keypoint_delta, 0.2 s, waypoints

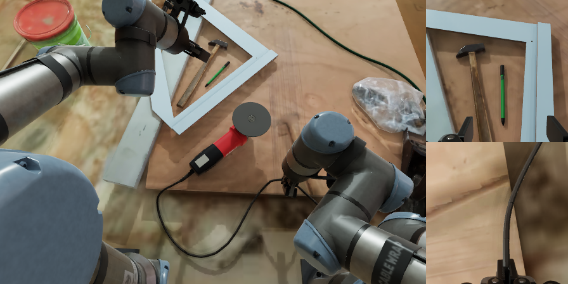R 191 694 199, 0 100 0, -22 0 -97, 7. L -62 551 551, 36 82 45, 79 0 -62, 74. Camera 752, -2 91 42, 100 2 0

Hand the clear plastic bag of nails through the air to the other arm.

R494502476500500493503500506 L500500500504500497496500503
